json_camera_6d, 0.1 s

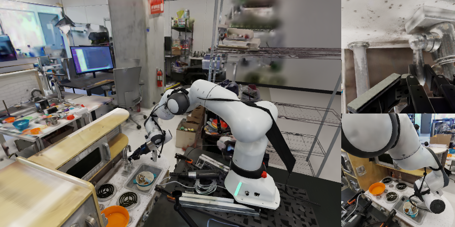R -289 320 1243, -84 53 11, 4 26 -96, 20. Camera 894, 0 -91 -42
{"arm": {"position": [-0.289, 0.320, 1.243], "rotation": [0.545, 0.803, 0.243, 0.040, 0.265, -0.963], "gripper": 0.020}}

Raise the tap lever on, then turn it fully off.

{"arm": {"position": [-0.294, 0.321, 1.244], "rotation": [0.548, 0.809, 0.214, 0.027, 0.239, -0.971], "gripper": 0.000}}
